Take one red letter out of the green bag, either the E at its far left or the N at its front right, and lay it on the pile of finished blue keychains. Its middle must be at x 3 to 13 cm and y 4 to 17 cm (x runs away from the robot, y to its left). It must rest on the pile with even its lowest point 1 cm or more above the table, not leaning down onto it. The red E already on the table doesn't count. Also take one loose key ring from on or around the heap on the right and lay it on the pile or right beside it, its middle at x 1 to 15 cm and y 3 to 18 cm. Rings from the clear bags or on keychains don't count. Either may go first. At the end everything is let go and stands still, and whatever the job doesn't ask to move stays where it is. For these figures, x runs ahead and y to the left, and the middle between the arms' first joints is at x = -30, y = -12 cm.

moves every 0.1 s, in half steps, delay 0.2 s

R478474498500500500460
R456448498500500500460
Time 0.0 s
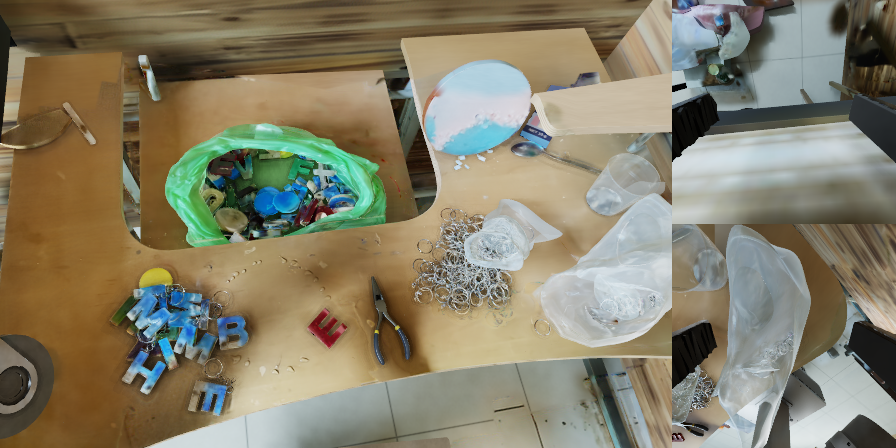C564 R648635319501600500578500438096e623621279 L379633296499600499492500600096e422617265

R474468502500500500461
R496494502500500500471e484492505
R502500500500500500492e484496499
hold
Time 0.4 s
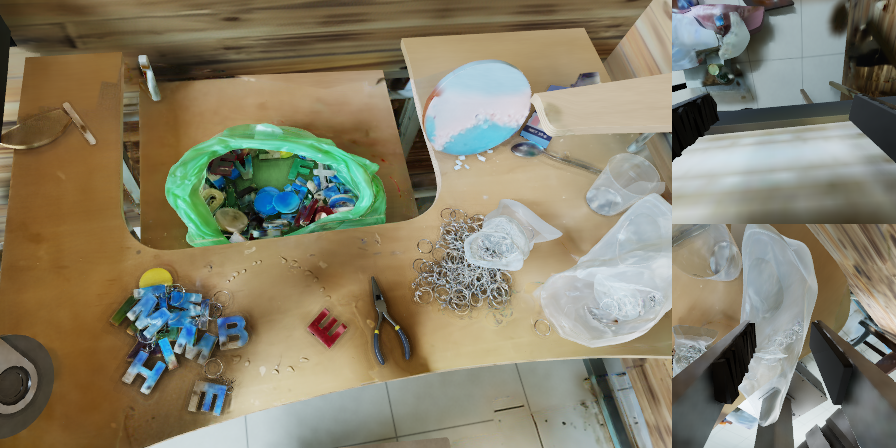C564 R642628319501600500578499437033e621619282 L379633296499600499492500600096e422617265

hold
hold
hold
hold
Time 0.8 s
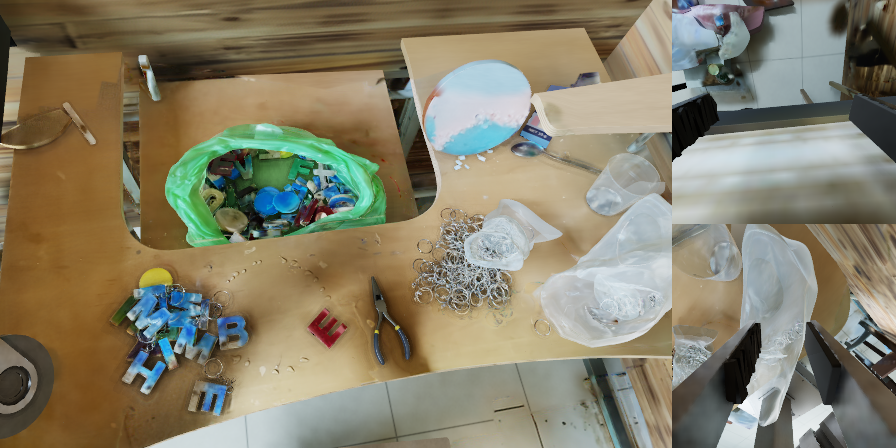C564 R642628319501600500578500438031e619618281 L379633296499600499492500600096e422617265

R485504507500490500500e488500497
R446516524496466498500e463496489
R394528539494440498500e432492476
R342536547494418500500e406486466
R296540539496402500500e395480455
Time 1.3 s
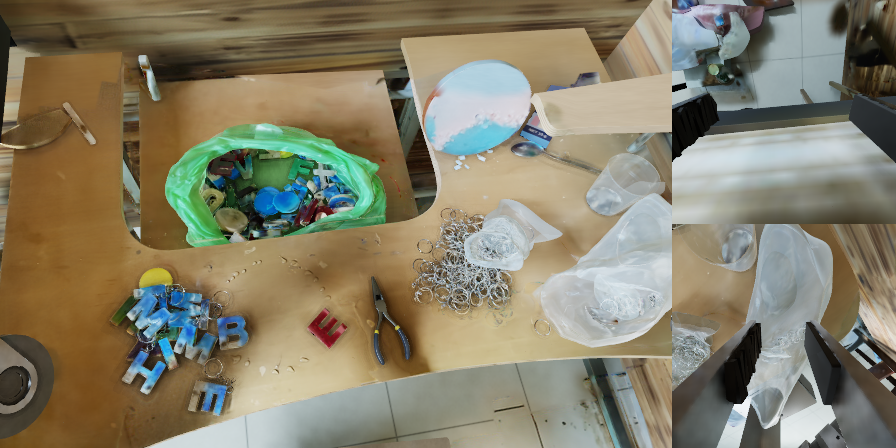C564 R630632324502600498592497460031e611617278 L379633296499600499492500600096e422617265

R265538521498398502500e394474447
R257532498500402506500e400470446
R277524476500414506500e416470447
R322516465500434504500e435474457
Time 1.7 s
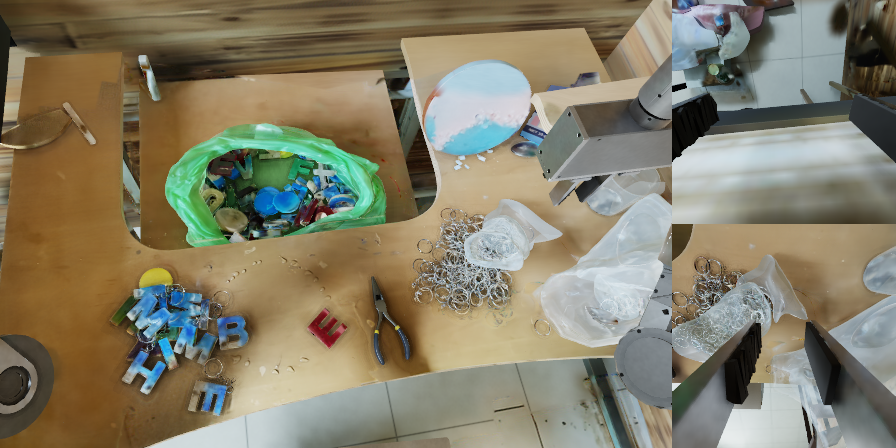C564 R581640330502600499594498535031e591613269 L379633296499600499492500600096e422617265

R394506473502462504500e462484473
R463500487500488502500e487496489
R494500498
hold
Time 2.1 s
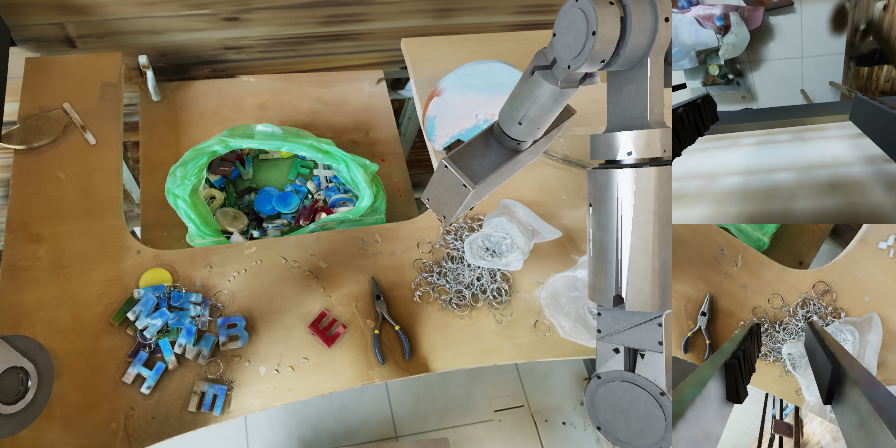C564 R556642324500600500578500563031e580609262 L379633296499600499492500600096e422617265

hold
hold
R496532506e501508488
R487602511e505522468
R482652503e508532454
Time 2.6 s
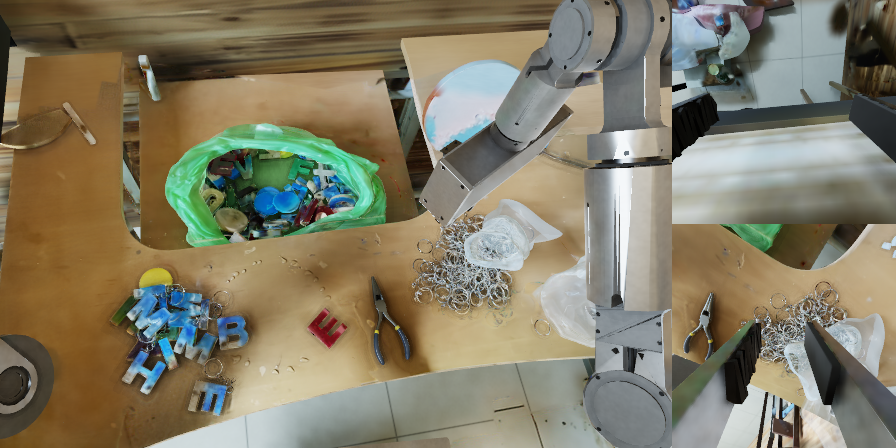C564 R555645326500600500578500563031e580610260 L379633296499600499492500600096e422617265

R485624491e505524462
R493550489e501510482
R498508496
hold
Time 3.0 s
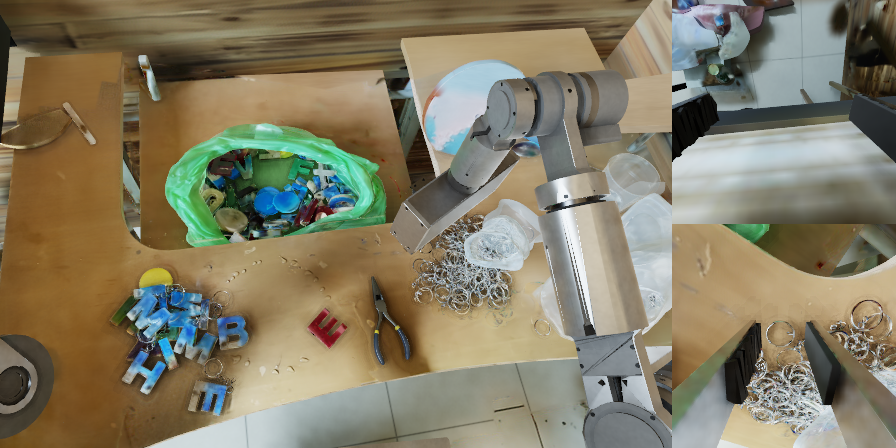C564 R552668326500600499578500563031e581613255 L379633296499600499492500600096e422617265

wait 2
R500508500e502504496
R500520500e506508495
R500522500e506508497
R500512498e504504496
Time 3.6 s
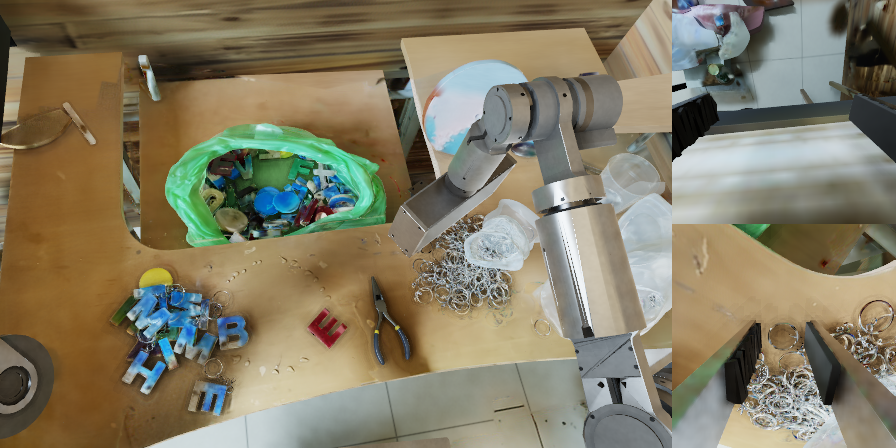C564 R552671326500600500578500563031e581614254 L379633296499600499492500600096e422617265

hold
hold
hold
hold
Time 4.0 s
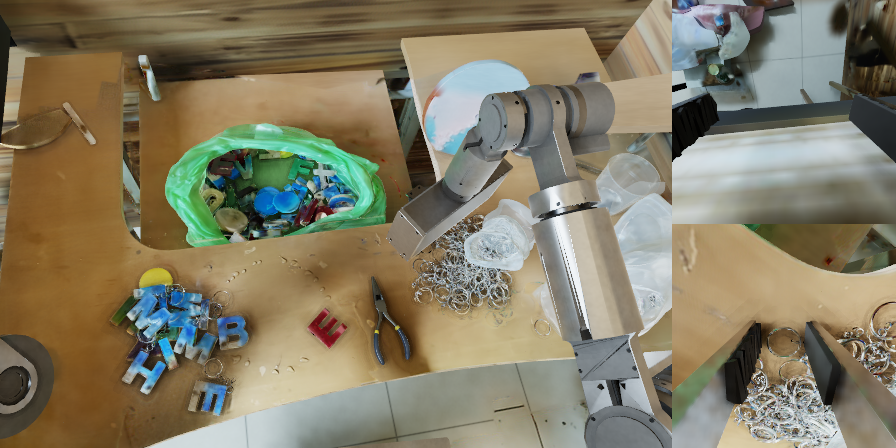C564 R552672325500600499578500563031e582614254 L379633296499600499492500600096e422617265

R500500500500498500495
R500500500500498500495
R500500500500500500491
R500500500500500500491
R500500500500500500491
R500500500500500500495
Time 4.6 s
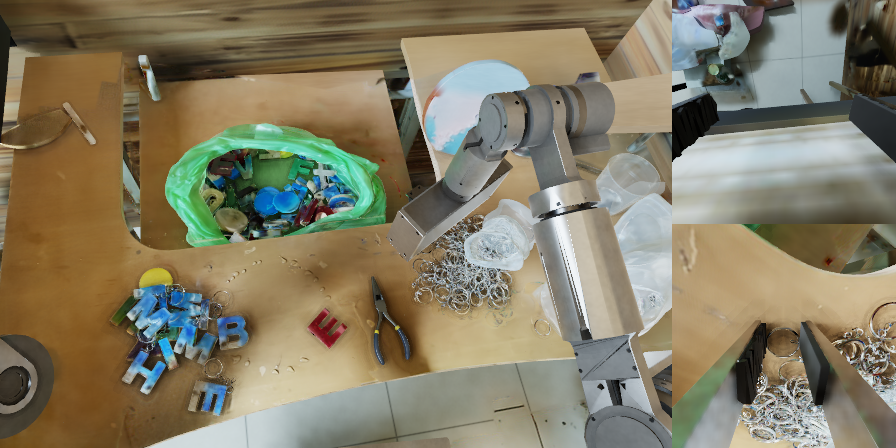C564 R552672326500600499577500563024e582614254 L379633296499600499492500600096e422617265

R500500500500500500495
R500480500500500500495
R500460500500500500505
R492450481
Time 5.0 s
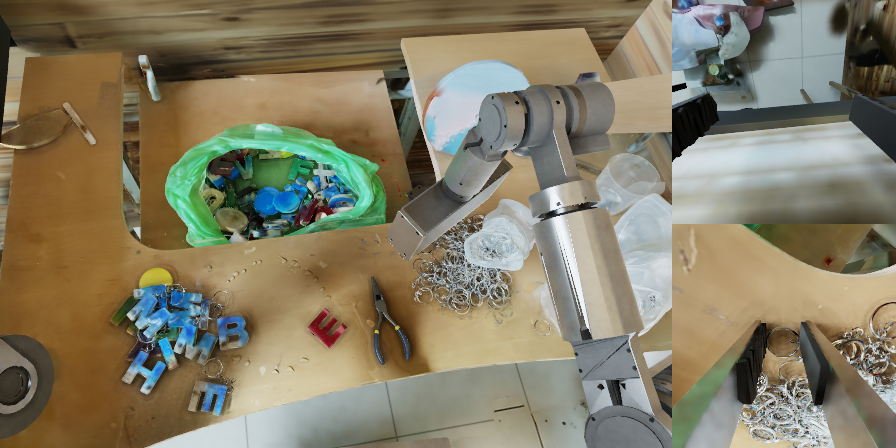C564 R552670325500600499578501563024e582614254 L379633296499600499492500600096e422617265

R481446460e501508488
R478446454e505512490
R483448458
R488472477
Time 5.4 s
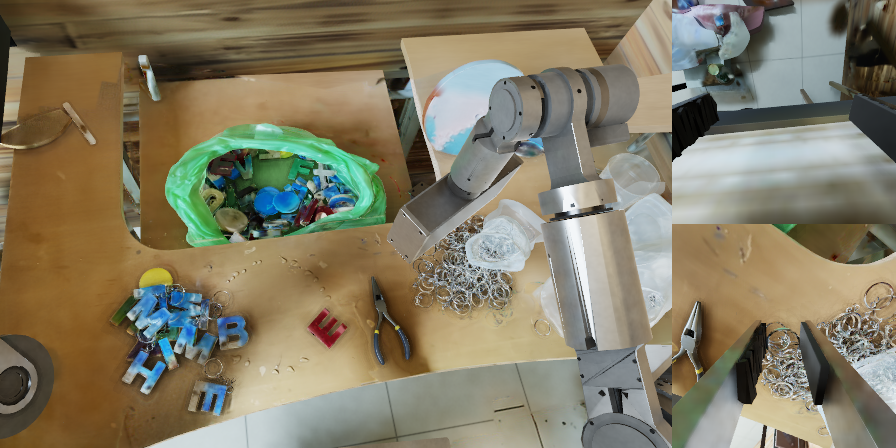C564 R549659318500600499577501563024e580614253 L379633296499600499492500600096e422617265

R496496496
hold
hold
hold
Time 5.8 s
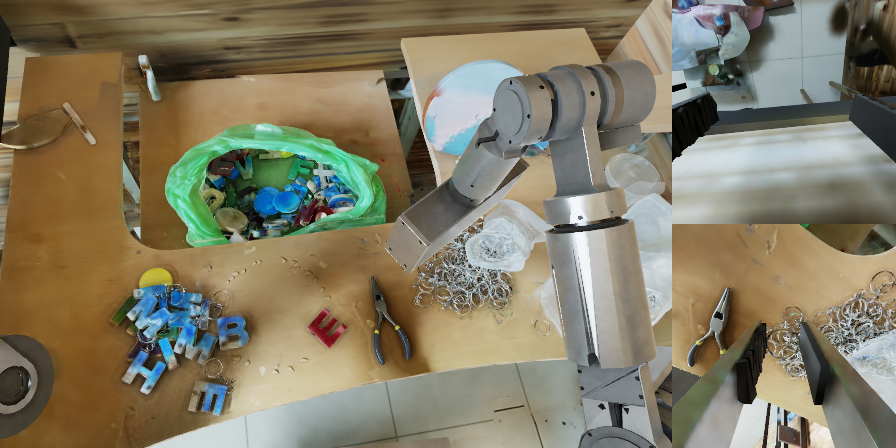C564 R548655315500600499577500563024e580614251 L379633296499600499492500600096e422617265

R494500505504498500500e500502498
R475504516512496503500e504506494
R450510526521490508500e509514491
R425512530527486510500e513518487
R402512524531484515500e515522485
R381512512534480521500e522526482
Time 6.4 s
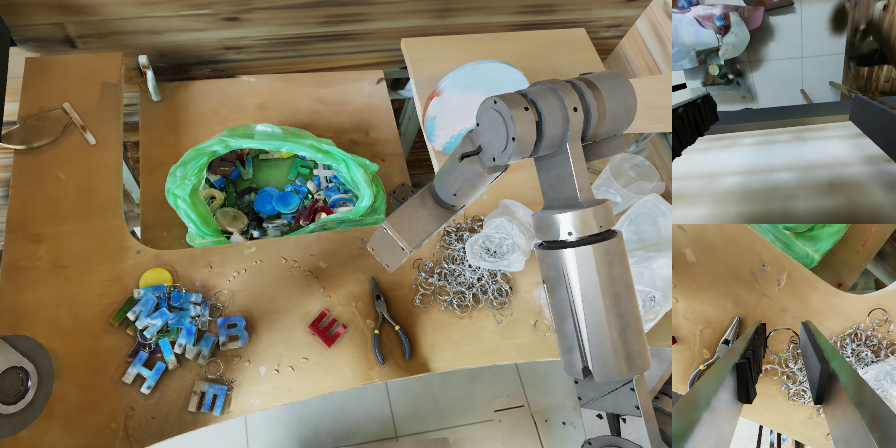C564 R536657321494599515573494568024e582617249 L379633296499600499492500600096e422617265

R368514493532476525500e524528480
R360514468526476526500e524528482
R360516446522478528500e524526482
R369518429518478530500e526528480
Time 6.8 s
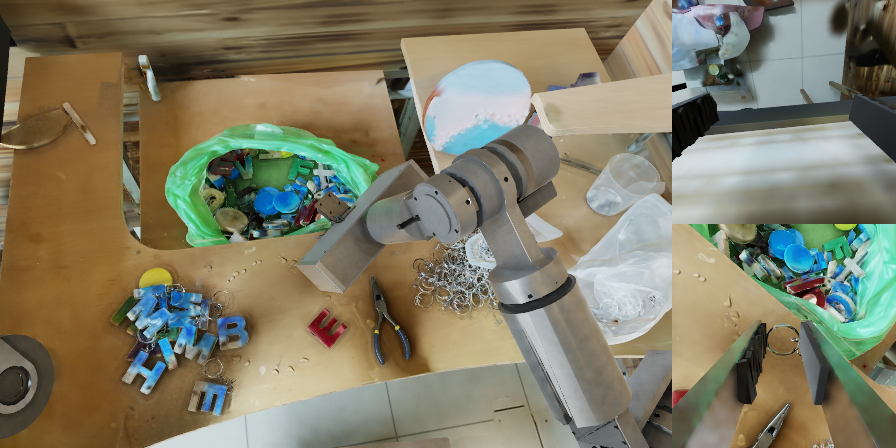C564 R506659320470589535562490578024e586622245 L379633296499600499492500600096e422617265

R387520416510478529500e526526482
R407520414504482526500e523522484
R426518422502486522500e519518488
R451514438501490516500e515512491
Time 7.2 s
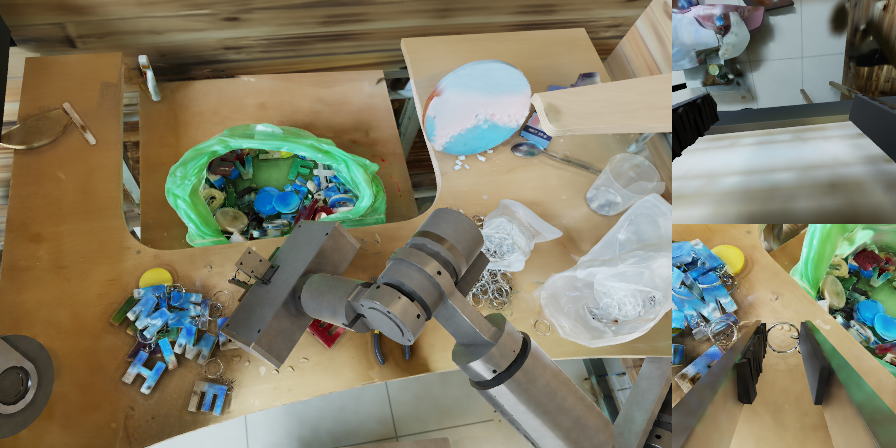C564 R479662302445575536551496586024e591627242 L379633296499600499492500600096e422617265

R475510464499494508500e508506495
R491506487e502502498
hold
hold
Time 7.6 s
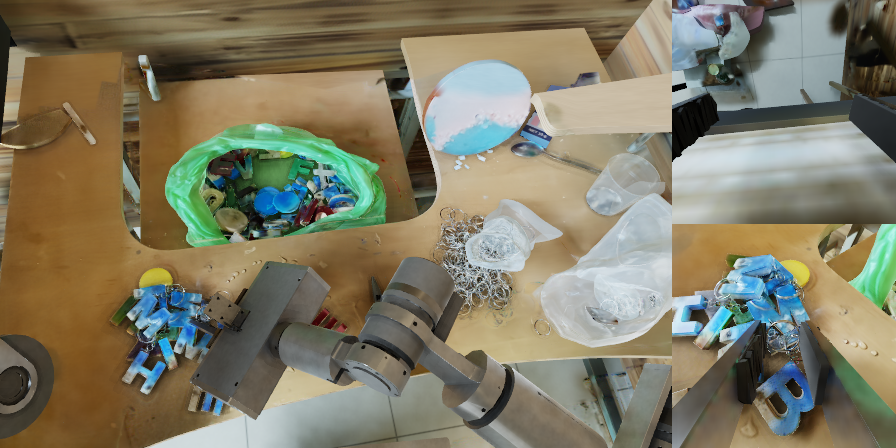C564 R472664294437571533547500588024e593629240 L379633296499600499492500600096e422617265

hold
hold
R500500500500500500514
R500500500500500500507
hold
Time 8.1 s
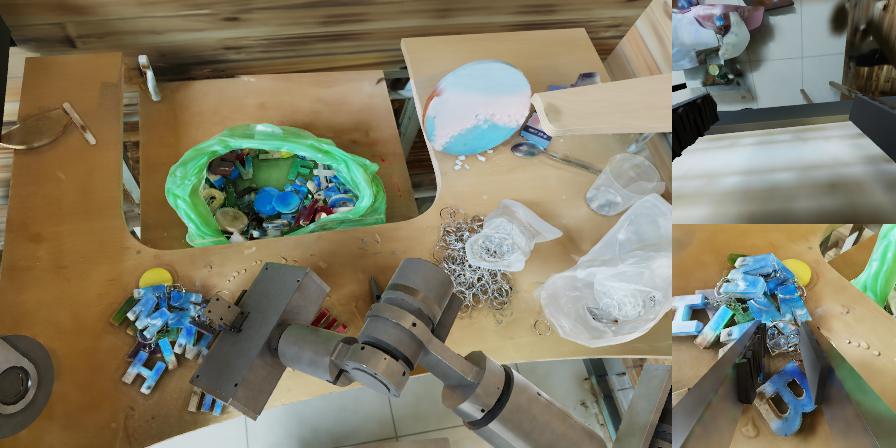C564 R472664294437571533547500588033e593629240 L379633296499600499492500600096e422617265

hold
hold
hold
hold
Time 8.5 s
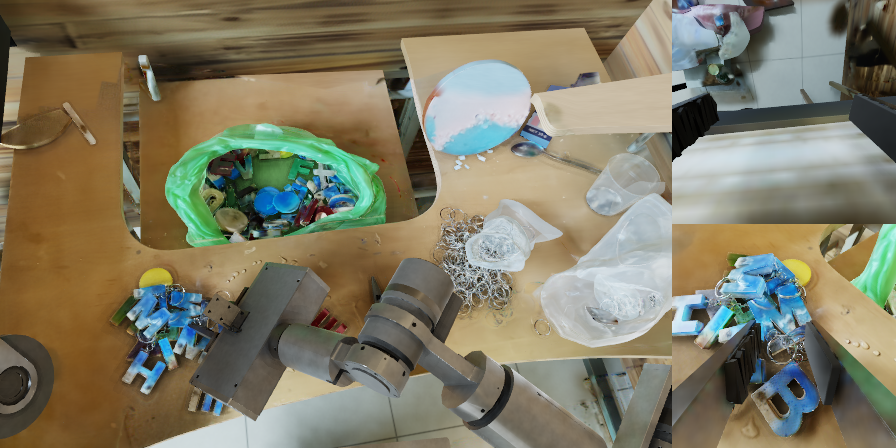C564 R472664294437571533547500588031e594629241 L379633296499600499492500600096e422617265

R519458516500500500524
R536416531500500500524
R520446522
R503488506
hold
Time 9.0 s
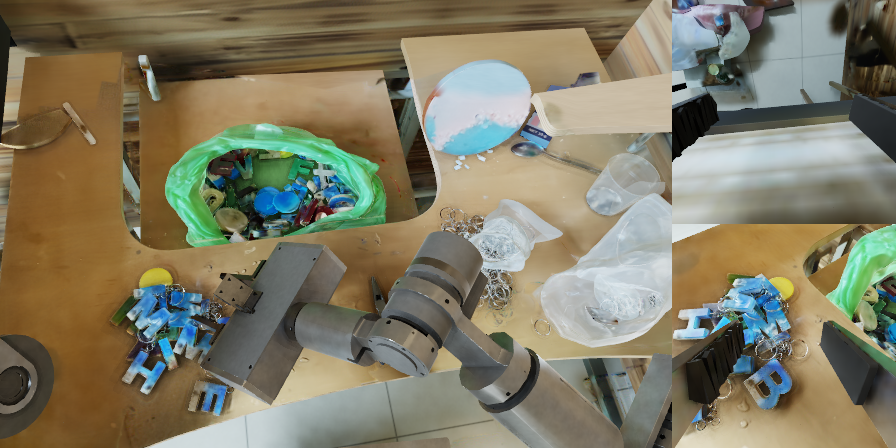C564 R477654297437571533547500589055e594629243 L379633296499600499492500600096e422617265

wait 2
R516512529499502494500e497494514
R556538597498502476500e492480548
R601552657493498461500e491462586
R626542669485494461500e493446608
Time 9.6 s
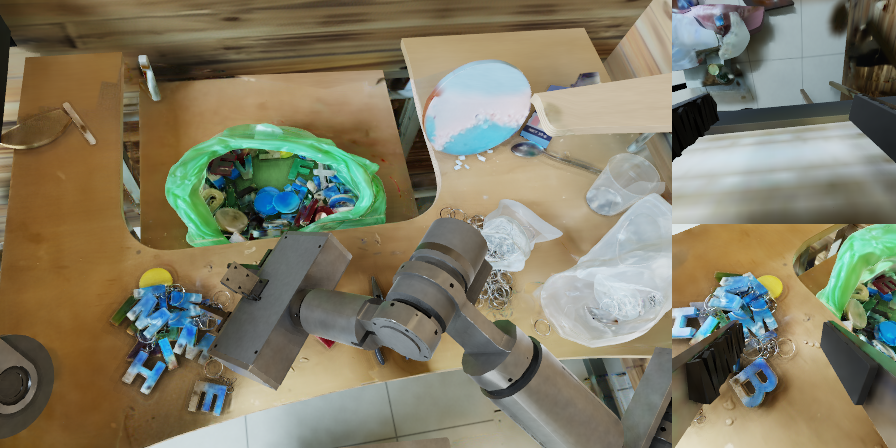C564 R483658307445577533547496588055e593626250 L379633296499600499492500600096e422617265

R624522645479490468500e495438608
R598500600478488478500e497440588
R558490555485492491500e500460554
R518492520e500486520
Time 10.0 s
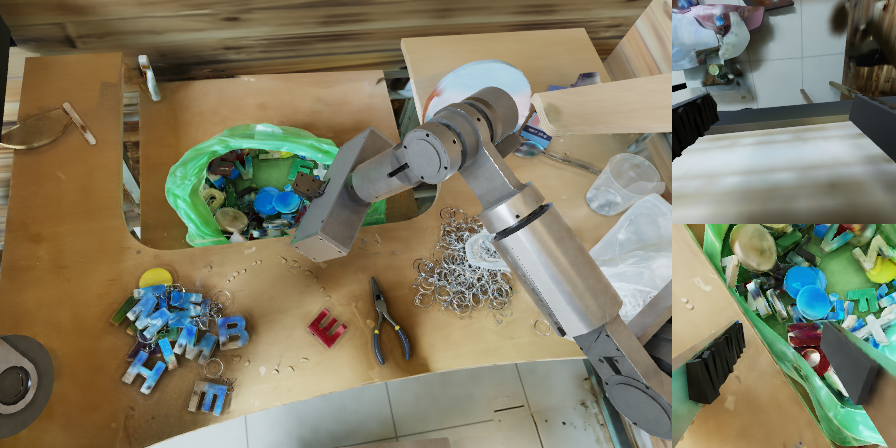C564 R509665337465592516538498593055e592616267 L379633296499600499492500600096e422617265

R502498504
hold
hold
hold
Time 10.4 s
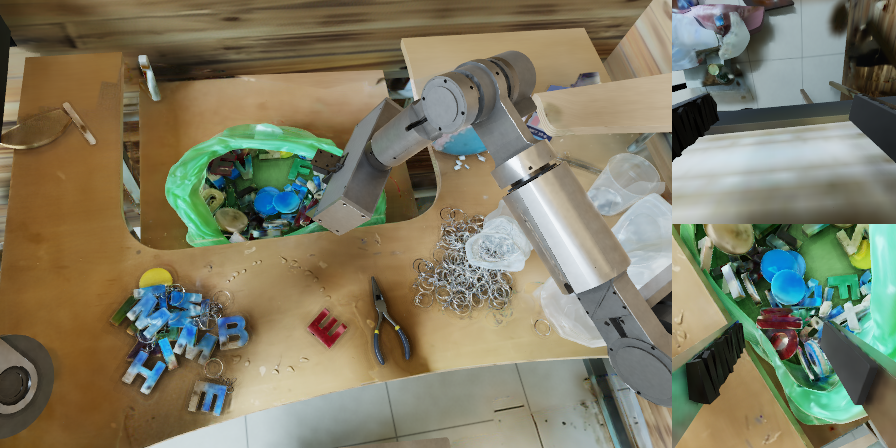C564 R511664339465593513537500593055e592612272 L379633296499600499492500600096e422617265

R490522503e494496500
R471562508e486488503
R470568504e486486505
R488530499e494494501
hold
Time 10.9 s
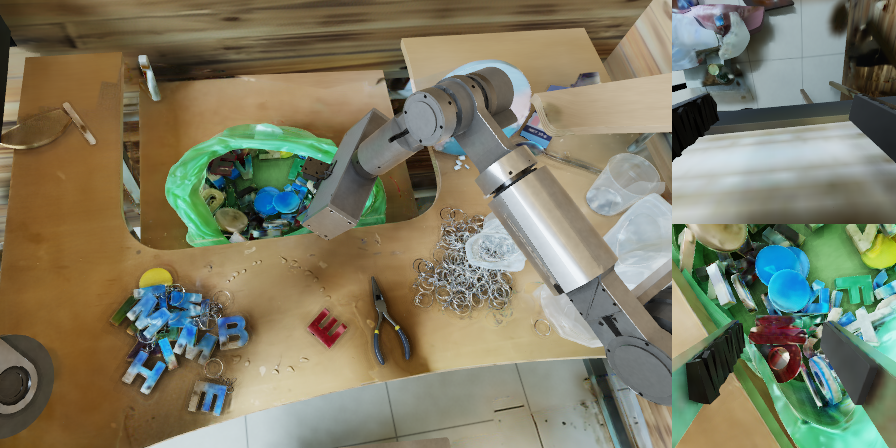C564 R507674341465593514537500593055e590611273 L379633296499600499492500600096e422617265

hold
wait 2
R500500500500500500494
R500500500500500500494
R500500500500500500488
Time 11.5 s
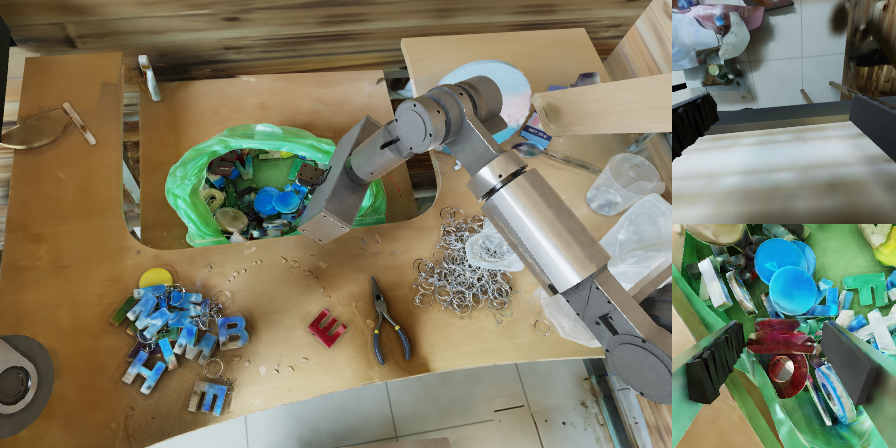C564 R506675340465593514537500593051e590610273 L379633296499600499492500600096e422617265

R500500500500500500488
R500500500500500500491
R500500500500500500494
R500500500500500500494
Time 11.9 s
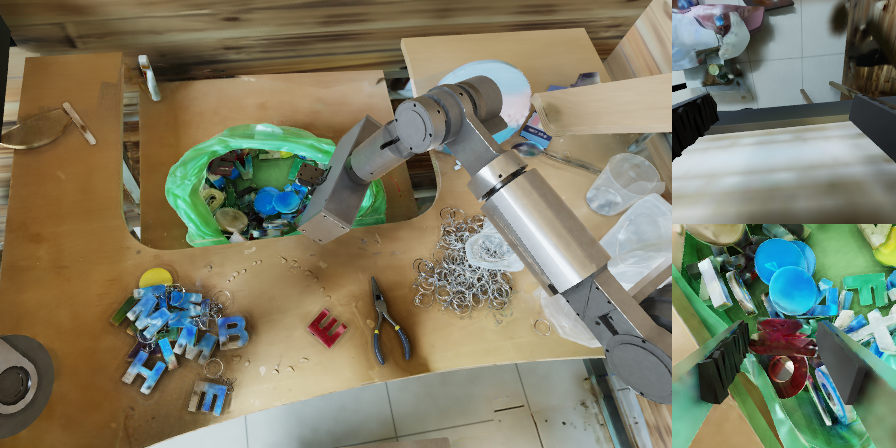C564 R506675340465593514537500593047e590610273 L379633296499600499492500600096e422617265

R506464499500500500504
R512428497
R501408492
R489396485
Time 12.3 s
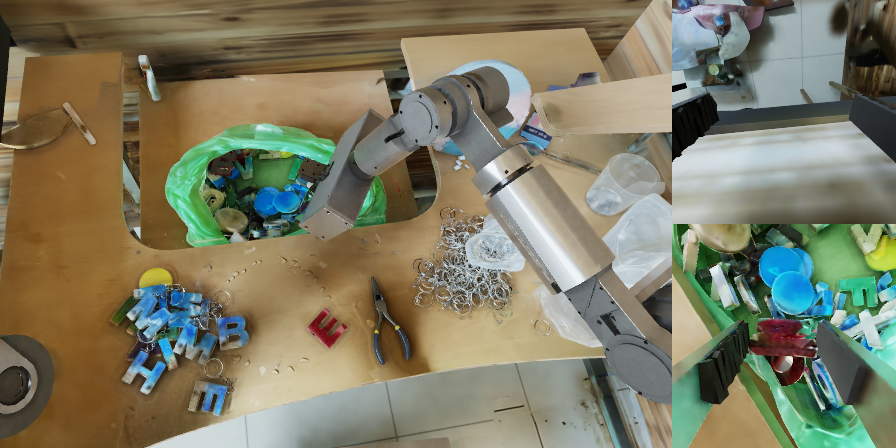C564 R508667340465593513537501593047e589610273 L379633296499600499492500600096e422617265

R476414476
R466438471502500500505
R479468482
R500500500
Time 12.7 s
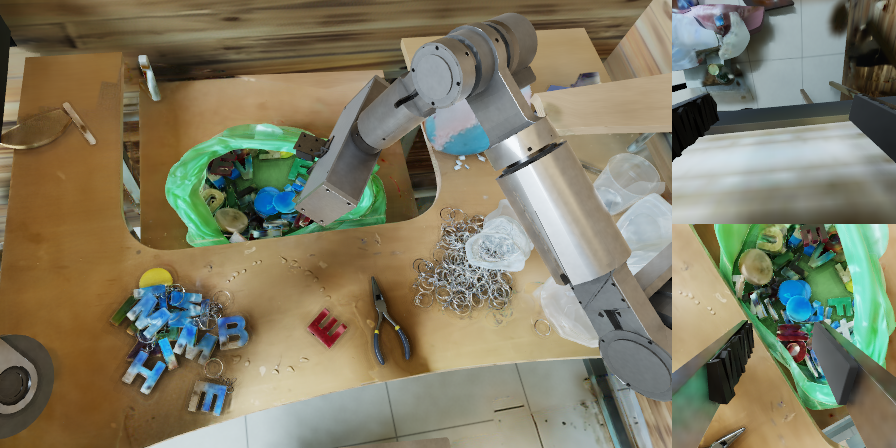C564 R504648335465593514537500593039e586607273 L379633296499600499492500600096e422617265

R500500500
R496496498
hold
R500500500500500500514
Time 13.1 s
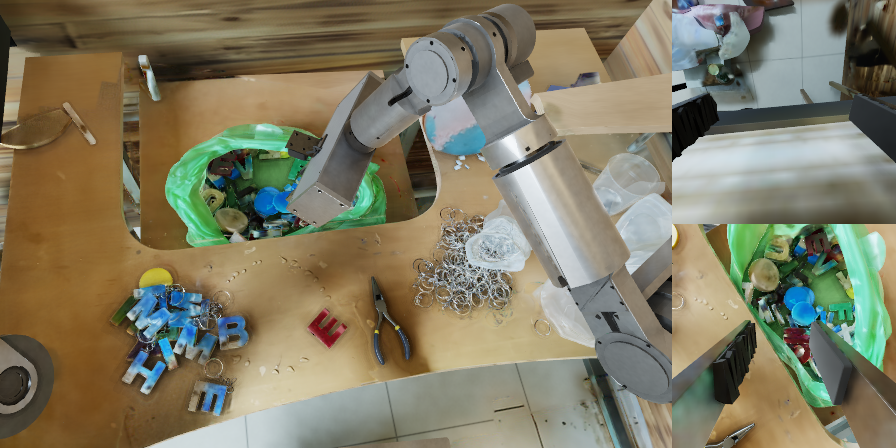C564 R503647334465593514537500593038e585606273 L379633296499600499492500600096e422617265

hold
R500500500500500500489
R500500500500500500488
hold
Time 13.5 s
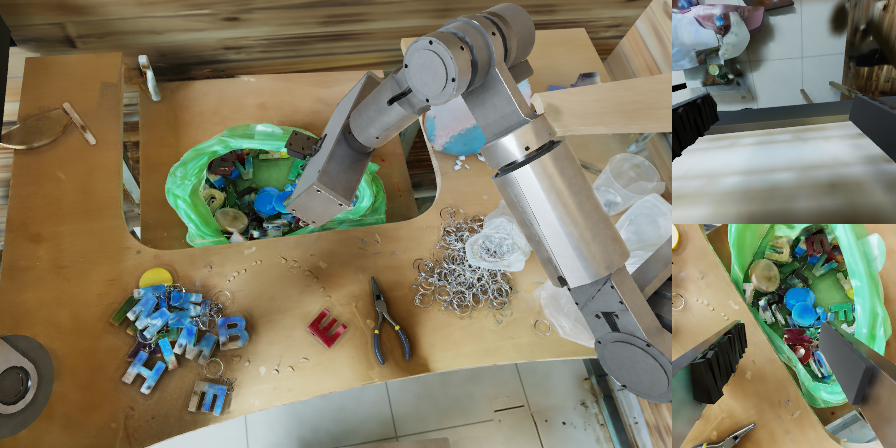C564 R503647334465593514537500593042e584606273 L379633296499600499492500600096e422617265

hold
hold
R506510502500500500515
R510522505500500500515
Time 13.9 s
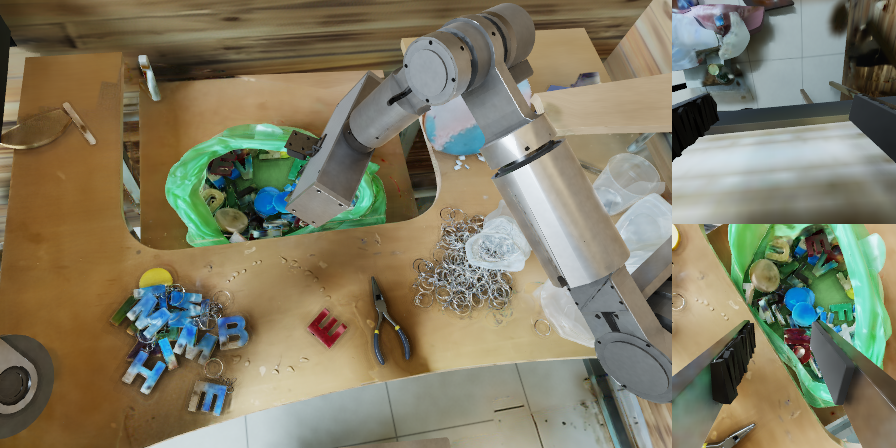C564 R503647334465593514537500593040e585606273 L379633296499600499492500600096e422617265

R510526505
R510524505
R512522505
R510522505
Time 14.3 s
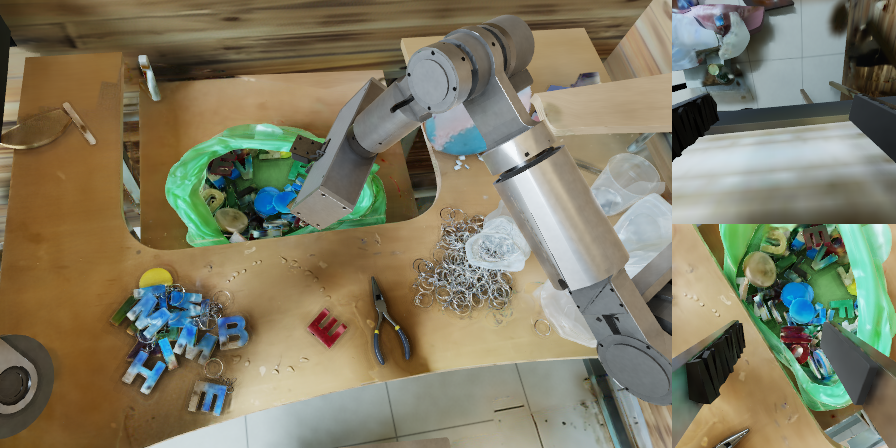C564 R505652336465593514537500593055e586608272 L379633296499600499492500600096e422617265

R508520503
R508516503
R508514503
R506514502
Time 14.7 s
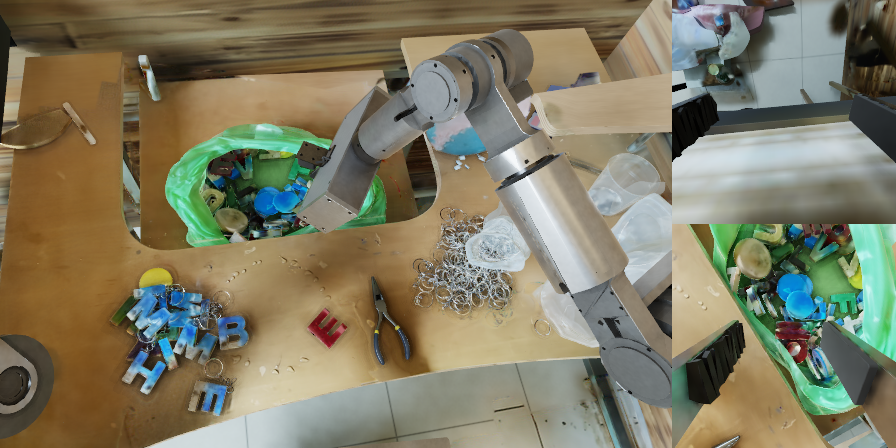C564 R507656336465593514537500593055e588610272 L379633296499600499492500600096e422617265

R506514502e513504507
R506512502e513504509
R506510504
R504508502
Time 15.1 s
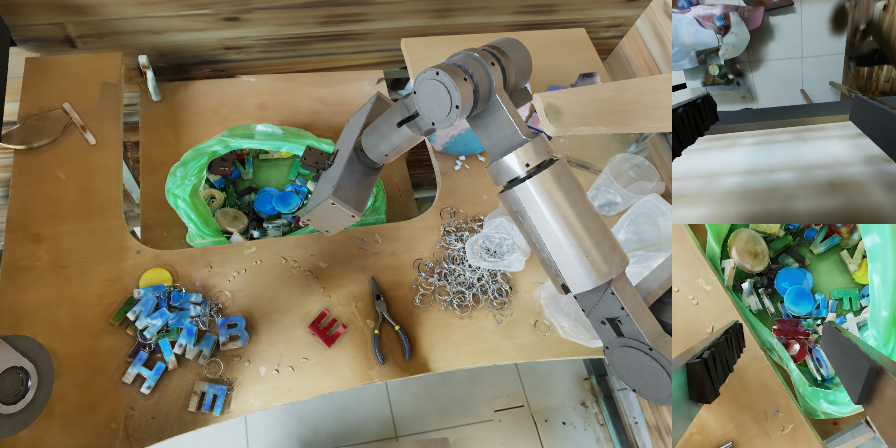C564 R508659337465593514536500593055e590611273 L379633296499600499492500600096e422617265

R504508502
R504508502
R504508500
R502506500
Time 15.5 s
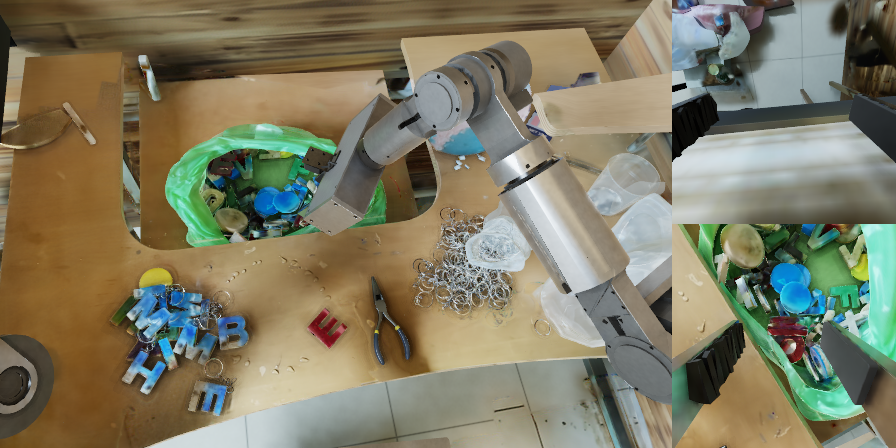C564 R508660338465593514537500593055e591611273 L379633296499600499492500600096e422617265

R502506500
R502506500
R502506500
R502504502
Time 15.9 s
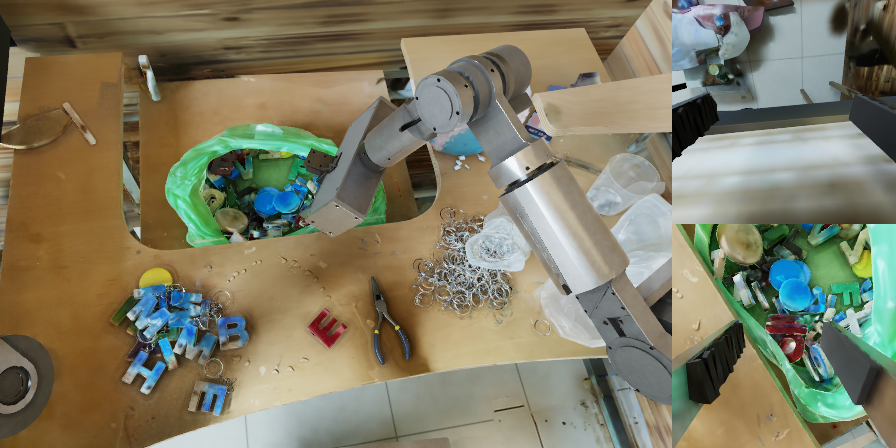C564 R509662338465593514537500593055e591612273 L379633296499600499492500600096e422617265

R502504502
R502504500
R502504500
R502504500
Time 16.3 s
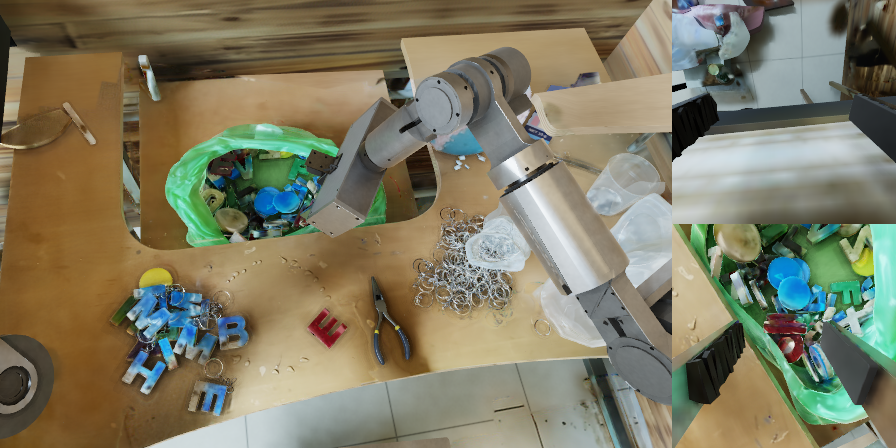C564 R509662338465593514537500593055e592612273 L379633296499600499492500600096e422617265

R502506500
R502506502
R504504500
R502504500
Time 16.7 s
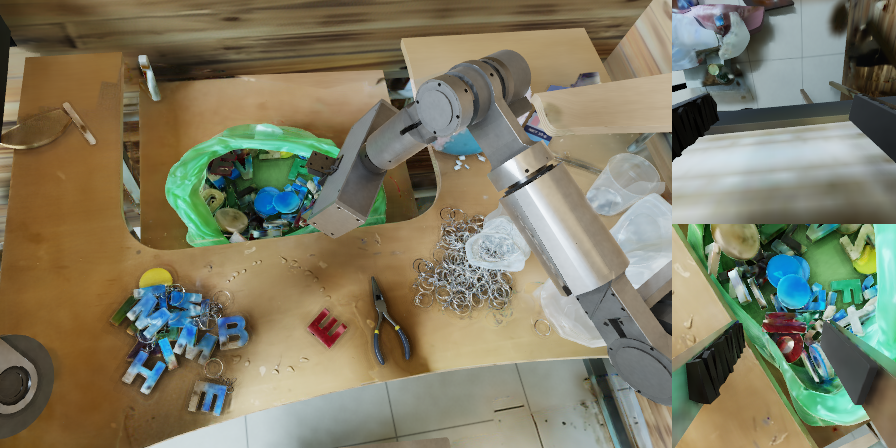C564 R510663338465593514537500593055e592612273 L379633296499600499492500600096e422617265

hold
hold
hold
hold
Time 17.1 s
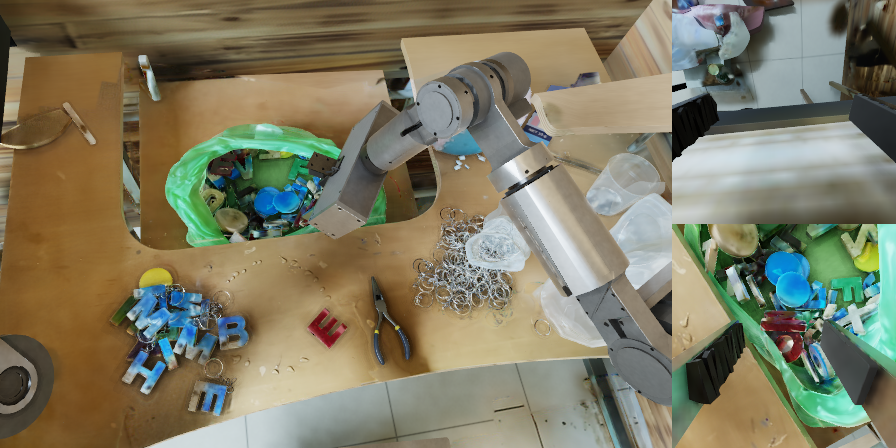C564 R510664338465593514537500593055e592612272 L379633296499600499492500600096e422617265

R492522505500504500500e494496500
R479562514500506500500e484490497
R477568508e482488497
R488530499e490494499
R498504500
hold
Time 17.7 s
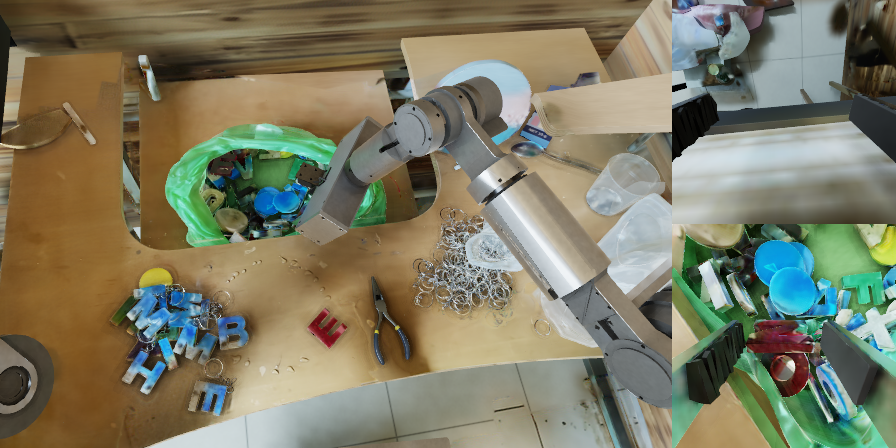C564 R506675340465593515539500592055e590611272 L379633296499600499492500600096e422617265

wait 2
R500500500500502500494
R500500500500502500494
R500500498500500500488
R500500500500500500488
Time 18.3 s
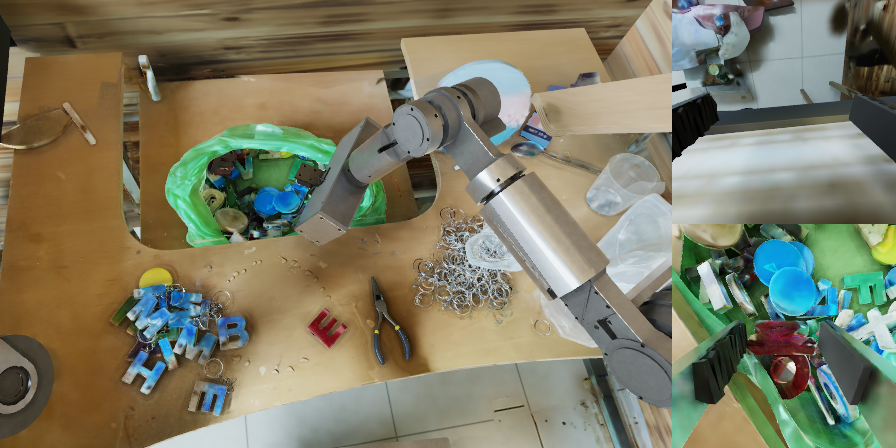C564 R506674340466593515540500592049e590611272 L379633296499600499492500600096e422617265

R500502500500500500491
R500500500500500500494
R500500500500500500494
R500500500500500500504
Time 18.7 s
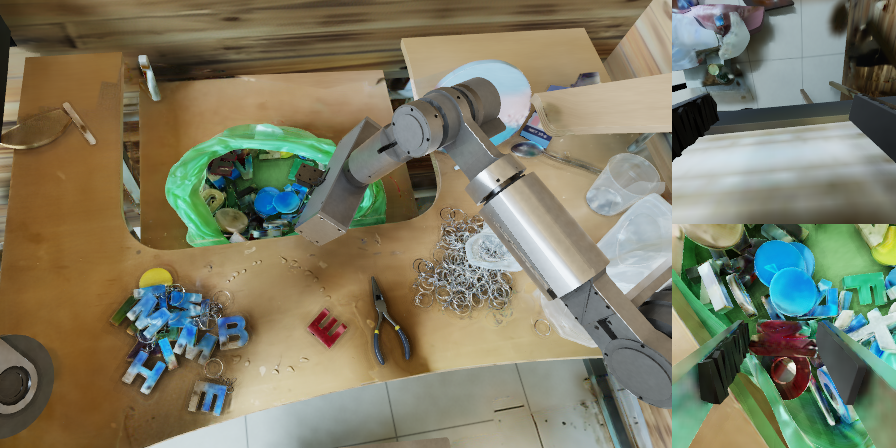C564 R506674340465593515539500592047e590611272 L379633296499600499492500600096e422617265

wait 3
R502496498
R502494498
R502486500
R504478500
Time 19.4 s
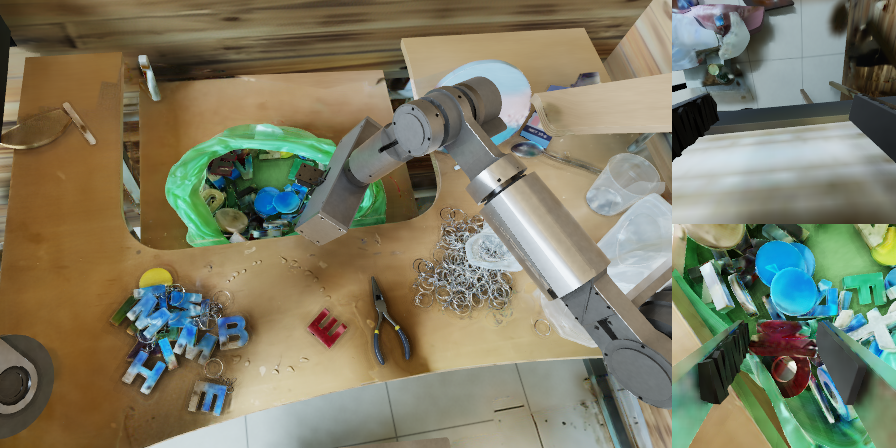C564 R506674340465593515539500592047e590611272 L379633296499600499492500600096e422617265

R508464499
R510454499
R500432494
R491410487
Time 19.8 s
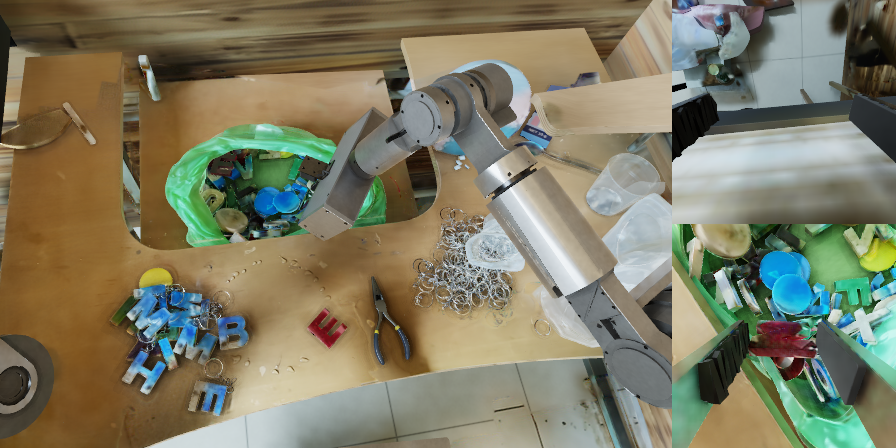C564 R508666339465593515539500592047e589610272 L379633296499600499492500600096e422617265

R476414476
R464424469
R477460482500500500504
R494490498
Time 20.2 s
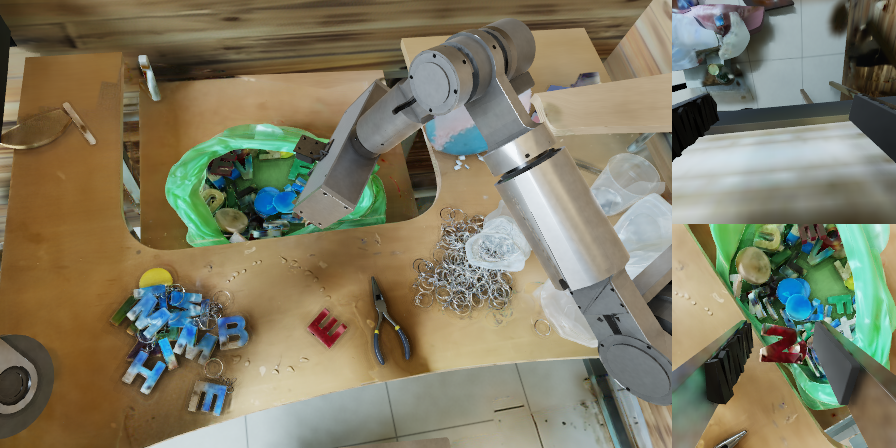C564 R504648334466593515539500592042e586607272 L379633296499600499492500600096e422617265

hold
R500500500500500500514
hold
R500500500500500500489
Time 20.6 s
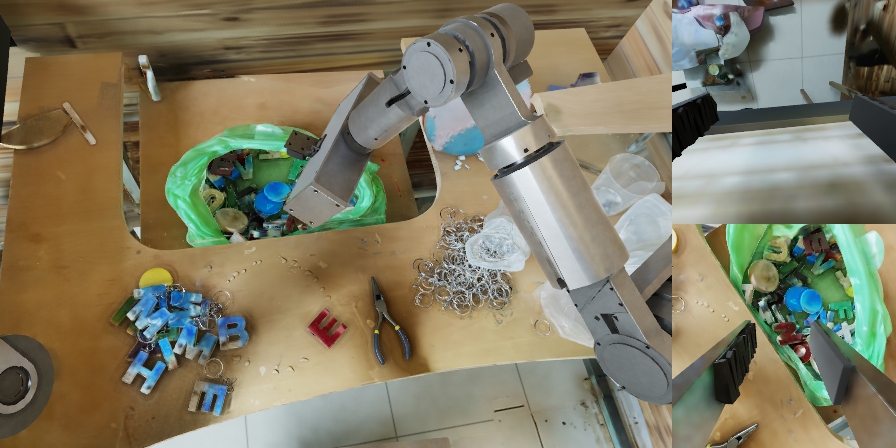C564 R503647334466593514539500592049e584606272 L379633296499600499492500600096e422617265

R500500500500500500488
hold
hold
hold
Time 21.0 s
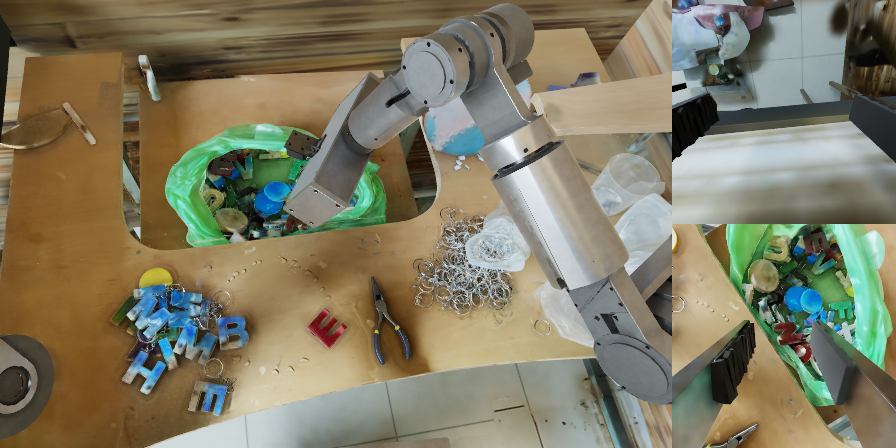C564 R503647334466593514539500592040e584606272 L379633296499600499492500600096e422617265

R502510502498498506514
R506522504493494509514
R508528505491494509500
R508526505493496509500
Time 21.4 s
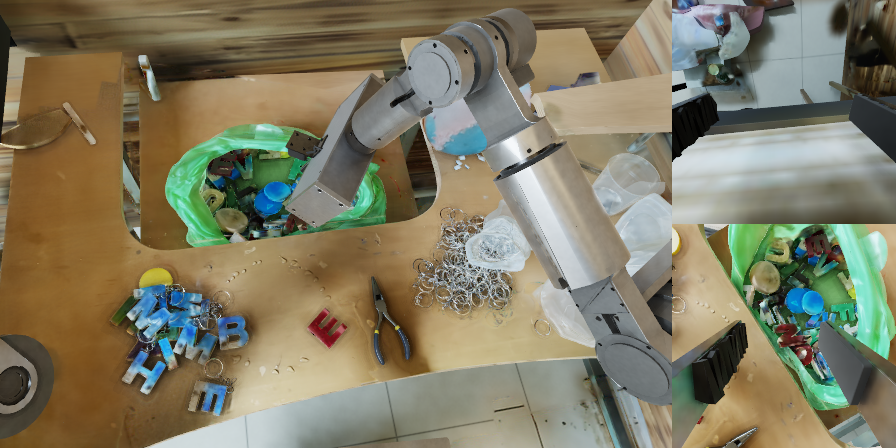C564 R503649335462592511537504593053e586607273 L379633296499600499492500600096e422617265

R508526505493494509500
R508526505493494511500
R508524505493496509500
R508524503493496507500
